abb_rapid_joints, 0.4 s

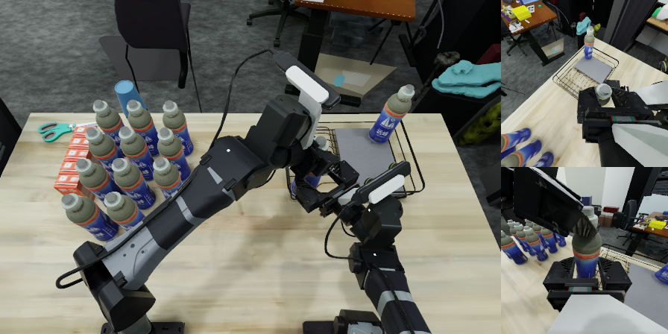R joints -5 59 24 27 -36 -5, 350 -162 233, 84 53 -11, 53 -85 1, 61. L joints -47 106 113 -40 7 3, 356 -167 330, 49 -69 -54, -81 -58 1, 38. Camera -2 -5 848, 50 -2 -86, -1 -100 1
T_ROB_R: MoveAbsJ [-4.6,58.6,24.3,26.7,-36.3,-5.0], vmax, fine, tool0;
T_ROB_R: g_MoveTo 60.7;
T_ROB_L: MoveAbsJ [-47.1,105.5,112.8,-40.1,6.5,3.4], vmax, fine, tool0;
T_ROB_L: g_MoveTo 38.1;

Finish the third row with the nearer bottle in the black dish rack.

T_ROB_R: MoveAbsJ [-8.1,53.4,21.9,23.1,-39.2,-5.3], vmax, fine, tool0;
T_ROB_R: g_MoveTo 92.4;
T_ROB_L: MoveAbsJ [-45.6,105.6,113.0,-39.8,5.9,2.6], vmax, fine, tool0;
T_ROB_L: g_MoveTo 0.0;
